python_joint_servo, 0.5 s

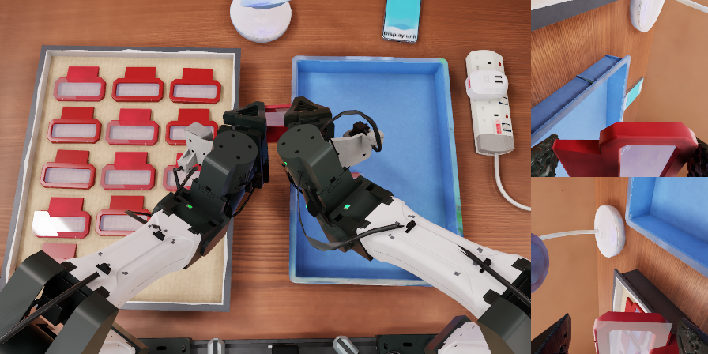R joints 43 89 46 9 28 110, 361 -30 150, 85 14 -51, -51 -5 -86, 62. L joints -37 89 36 24 -12 -109, 358 34 128, 81 -34 -48, 52 3 85, 70. Camera 35 22 888, 30 0 -95, -1 -100 -1
right.servo_j([0.747, 1.560, 0.797, 0.151, 0.487, 1.918])
right.gripper.move(0.062)
left.servo_j([-0.639, 1.545, 0.621, 0.416, -0.206, -1.903])
left.gripper.move(0.070)

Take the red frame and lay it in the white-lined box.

right.servo_j([0.644, 1.409, 0.664, 0.189, 0.334, 1.810])
right.gripper.move(0.064)
left.servo_j([-0.593, 1.529, 0.770, 0.097, -0.092, -1.966])
left.gripper.move(0.055)
